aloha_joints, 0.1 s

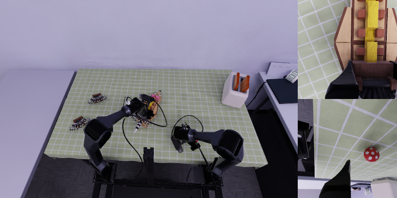R joints 54 91 -41 -30 66 -40, 181 -218 53, 21 -51 -83, 93 38 0, 90. L joints -36 99 -69 8 43 -17, 332 81 94, 30 -13 -94, -42 -91 -1, 63. Camera -195 18 1016, 57 4 -82, 3 -100 -2
[-0.625, 1.728, -1.203, 0.137, 0.754, -0.288, 0.63, 0.946, 1.587, -0.715, -0.518, 1.155, -0.690, 0.91]

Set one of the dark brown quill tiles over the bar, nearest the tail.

[-0.625, 1.728, -1.203, 0.137, 0.754, -0.288, 0.77, 0.946, 1.587, -0.715, -0.518, 1.155, -0.690, 0.91]
